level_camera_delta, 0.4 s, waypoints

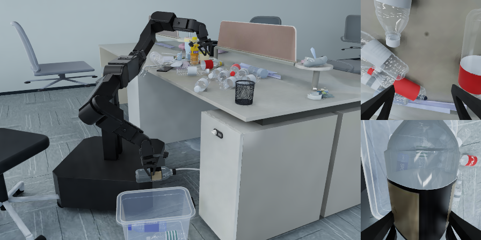R -148 806 1404, 15 97 -17, 21 -20 -96, 55. L 177 309 2135, 27 95 -14, -26 21 94, 82. Camera 1184, 0 34 94, 100 0 0

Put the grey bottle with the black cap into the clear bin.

R445616485487496507489 L499521596515480516501
